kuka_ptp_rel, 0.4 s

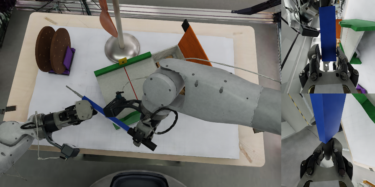R joints 18 -81 -30 -88 54 -3 70, 274 50 176, -48 25 -84, 73 -43 -54, 13. L joints 87 -24 -49 -95 120 38 46, 361 197 181, 36 -93 6, 7 -4 -100, 52. Camera 192 37 906, 31 2 -95, 8 -100 0

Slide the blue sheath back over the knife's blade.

R: PTP_REL {A1 0.01, A2 -0.04, A3 -0.02, A4 -0.01, A5 0.07, A6 0.06, A7 -0.12}
R: GRIP(0.0)
L: PTP_REL {A1 0.00, A2 0.06, A3 -0.07, A4 -0.34, A5 0.07, A6 -0.22, A7 -0.21}
L: GRIP(72.0)
